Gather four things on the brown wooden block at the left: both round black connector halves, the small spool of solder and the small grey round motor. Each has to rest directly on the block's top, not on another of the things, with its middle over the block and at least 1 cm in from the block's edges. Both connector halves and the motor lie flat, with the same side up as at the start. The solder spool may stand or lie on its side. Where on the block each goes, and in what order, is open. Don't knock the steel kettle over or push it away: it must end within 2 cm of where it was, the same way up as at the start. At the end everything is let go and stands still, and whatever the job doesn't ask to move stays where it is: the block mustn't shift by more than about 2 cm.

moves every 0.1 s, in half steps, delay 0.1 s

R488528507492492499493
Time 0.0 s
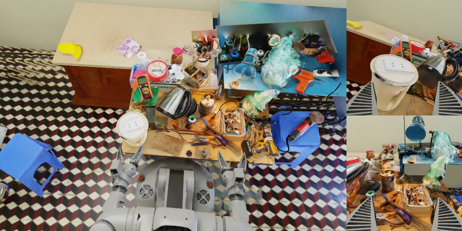C564 R579788338509533594600498491119e543753178 L449792347509536593594467503119e451750182

R477556512484486499493
R483536511490490499500
R481534513492488499490
R475556514486484499490
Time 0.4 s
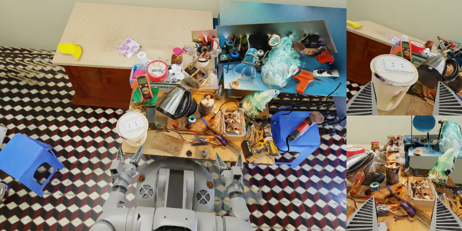C564 R576796340503540591600496498109e548759181 L449792347509536593594467503119e451750182

R471564516484482499500
R471560518484482499490
R471560520482482497490
R473560520484482497500
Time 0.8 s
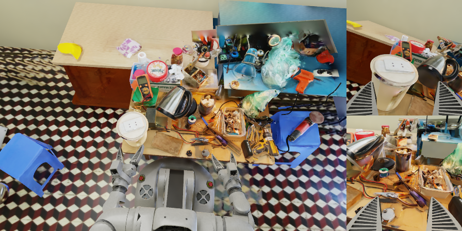C564 R570810342493551585599496511093e557769188 L449792347509536593594467503119e451750182

R471558520484482497490
R471562518484482499490
R469554518486484499500
R481534513490490499500
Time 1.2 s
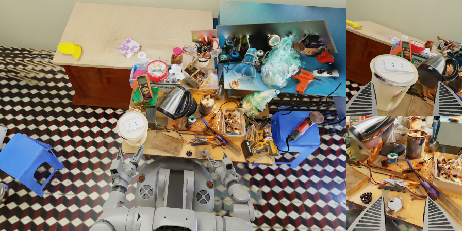C564 R566821345485560578598497522079e566778198 L449792347509536593594467503119e451750182

R485526511492490499490
R481530509492490501490
R483528509492492501500
R486522507494492500500
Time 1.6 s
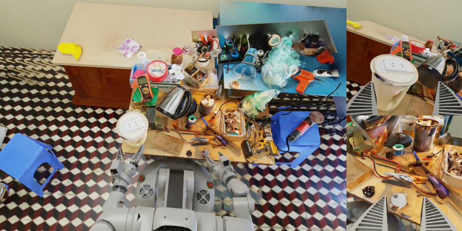C564 R563829347480567572596498529069e573782206 L449792347509536593594467503119e451750182

R486518505496494500500e526506520
R488516505496494500500
R492512505496496498500
R492510503496496500500
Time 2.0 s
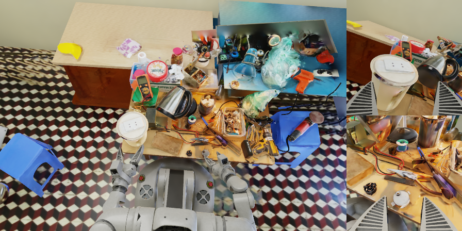C564 R561833348477569569594498533069e577784210 L449792347509536593594467503119e451750182

R492510503
R494510502498496500500
R492508503
R492504503498498500500
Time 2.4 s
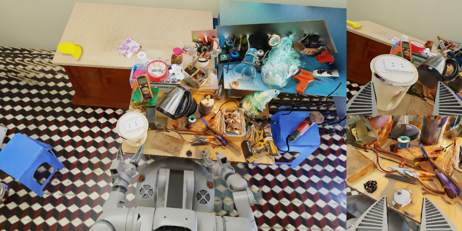C564 R560835348476570567594499535069e578784212 L449792347509536593594467503119e451750182

R494502502
R496500502
R494500500
R494500498
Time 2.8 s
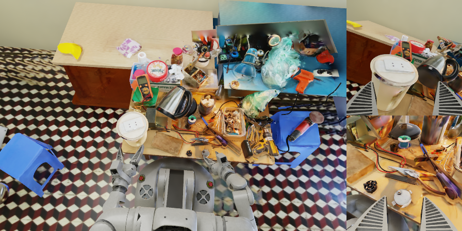C564 R560835349476571567594499535069e578785213 L449792347509536593594467503119e451750182

R496500498
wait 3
R489522517
R480544534
R489544541502500498495
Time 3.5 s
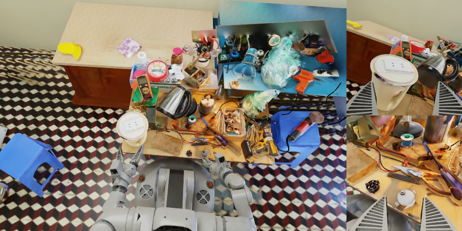C564 R557837349475571566593500536069e578785214 L449792347509536593594467503119e451750182

R495538538502500498495
R498532530
R502526524
R503514514502502500473
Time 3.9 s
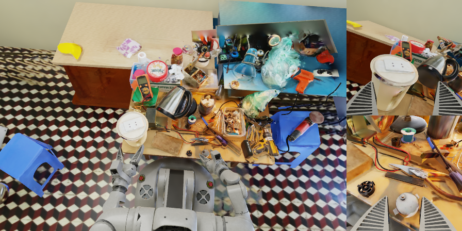C564 R554847356475571566593500536064e577787219 L449792347509536593594467503119e451750182

R505504508502502500472
R504500502500502500490
R508500497500502498491
R508498497500500500491
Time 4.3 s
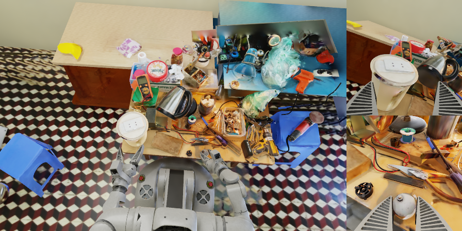C564 R554847357475571566593500536046e576788220 L449792347509536593594467503119e451750182

R506476500
R506456500
R490434503
R480422505
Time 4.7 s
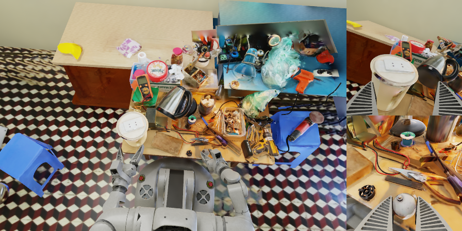C564 R554842357475571566593500536046e577788221 L449792347509536593594467503119e451750182

R488448507
R496480506
hold
hold
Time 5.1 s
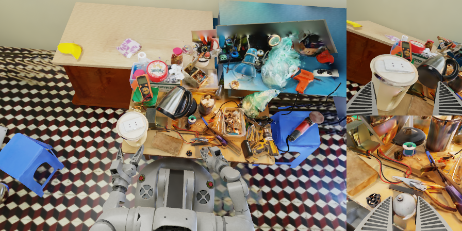C564 R552834357475571566593499536046e577789225 L449792347509536593594467503119e451750182

hold
R468500504500492500490
R438500507500484500490
R452500506500486498490
R454498507500484498490
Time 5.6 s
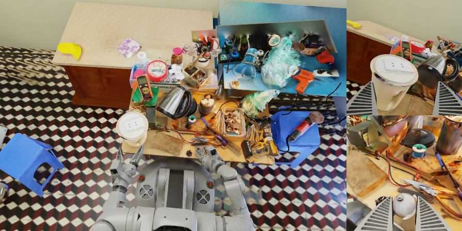C564 R545834358471571564591500541046e577790226 L449792347509536593594467503119e451750182

R440500506500480500490
R434500509502480500490
R435498511502480500490
R433496513502478500490
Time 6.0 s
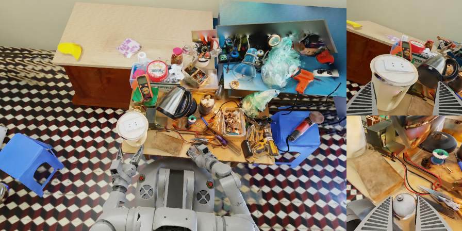C564 R531834358462571559584500554046e580790233 L449792347509536593594467503119e451750182

R435496515502478498490
R437498515502480498490
R443498512502482500490
R453498512502484500490e515496545
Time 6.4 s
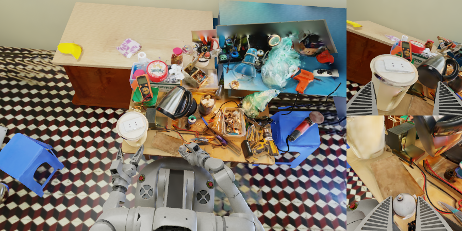C564 R518834359454571553576500565046e582791241 L449792347509536593594467503119e451750182

R461498511500488500490e515496541
R485496513
R495508510502498498490
R492520503502496498490
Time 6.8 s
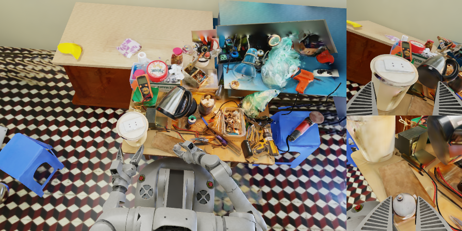C564 R509834361449571549570500572046e584790249 L449792347509536593594467503119e451750182

R494520504
R498516506
R498514506500498500490
R498512506
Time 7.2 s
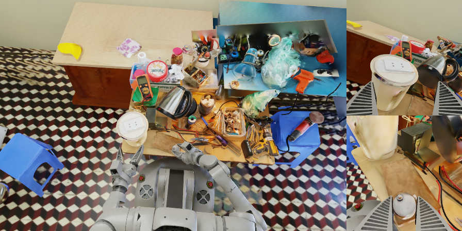C564 R507838361449571548568500573046e585790249 L449792347509536593594467503119e451750182

R498510504
R498510502
R498510504502498498490e510496505
R500508504e512496505
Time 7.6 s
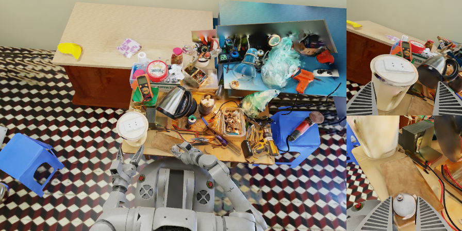C564 R506840361448571548567500574046e585790249 L449792347509536593594467503119e451750182

R502502506502500500516
R502500504500500500516
R502502500500500500512
hold
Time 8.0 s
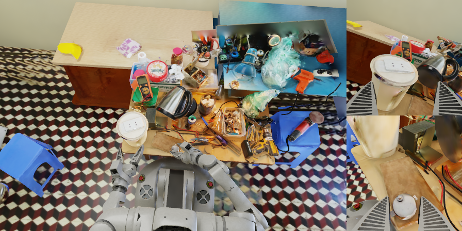C564 R506841361448571548567499574060e586790250 L449792347509536593594467503119e451750182

hold
hold
hold
hold
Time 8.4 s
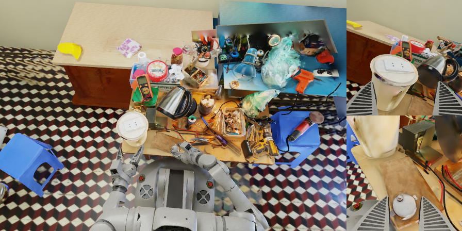C564 R506841361448571548567499574061e586790250 L449792347509536593594467503119e451750182

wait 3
R508464499
R516430497500502500500
R525438518500514500506
R537462541500524500506
R531474542500522502500
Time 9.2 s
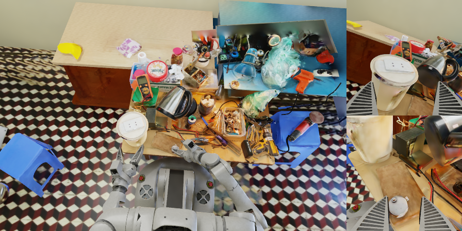C564 R512832363452571551572499569064e584790252 L449792347509536593594467503119e451750182

R532480546500524502506
R542486555500528502506
R531490544500522502500
R534492550500522500506
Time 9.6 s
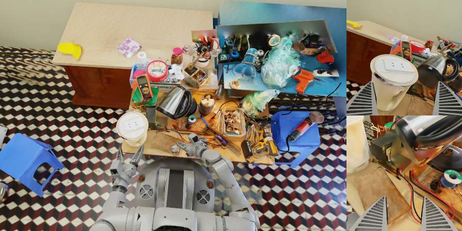C564 R520829373461571559583500555070e577792254 L449792347509536593594467503119e451750182

R541490559500524500505
R545488563502522498500
R537490563502516500500
R533492566500512502500
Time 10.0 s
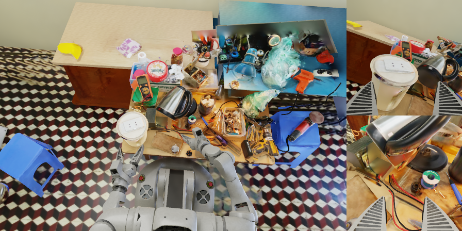C564 R528829383472571564591499541074e576791261 L449792347509536593594467503119e451750182

R529490566500510502500
R518490549502506500500e517486537
R513490543e531484534
R517496539
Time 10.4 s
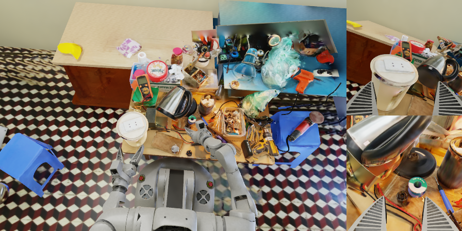C564 R533829394475571566593500536074e576789268 L449792347509536593594467503119e451750182

R515494537
R504494530
R504494526e526484522
R503494520e532484520
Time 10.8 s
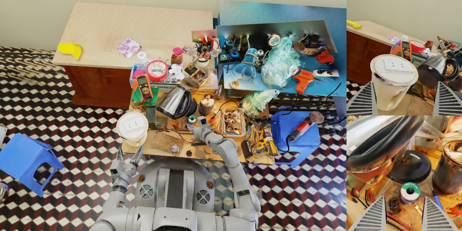C564 R536829400475571566593500536074e580787273 L449792347509536593594467503119e451750182

R511494519
R505494516
R499496512
R497496512e521486512
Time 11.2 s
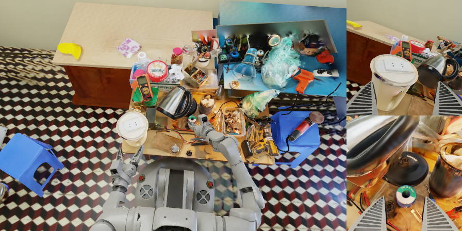C564 R538829402476571566594499535074e584785276 L449792347509536593594467503119e451750182

R499496512e527484514
R507494514
R503494508
R494496502
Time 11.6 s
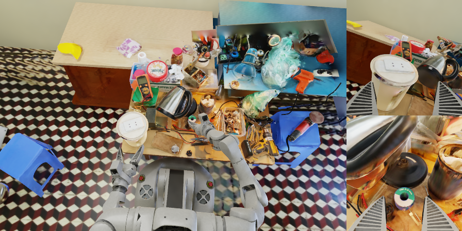C564 R539829404476571566593499535074e587783277 L449792347509536593594467503119e451750182

R494496500
R492498499
R492498499
R494496500
R496496500
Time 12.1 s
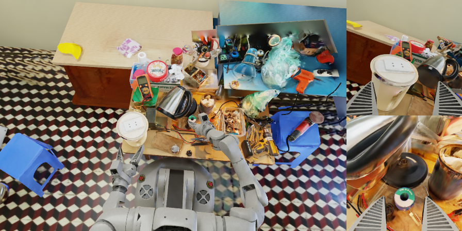C564 R538829405475571566593499536074e587782278 L449792347509536593594467503119e451750182

hold
hold
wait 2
R493524515
R488546531
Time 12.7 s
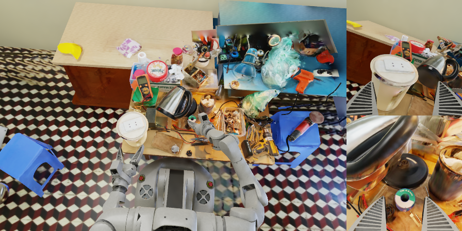C564 R537829405475571566593499536074e587782278 L449792347509536593594467503119e451750182

R495544540
R497536538
R498530528
R500524522
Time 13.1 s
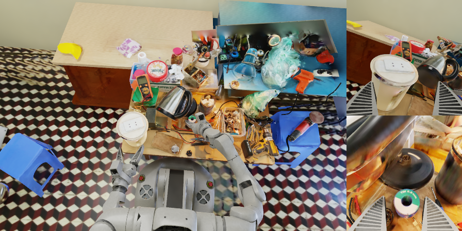C564 R535839410475571565593500536074e585782281 L449792347509536593594467503119e451750182

R501512514502502500470
R503500508502502500470
R504498506500500500488
R506500504500500500491
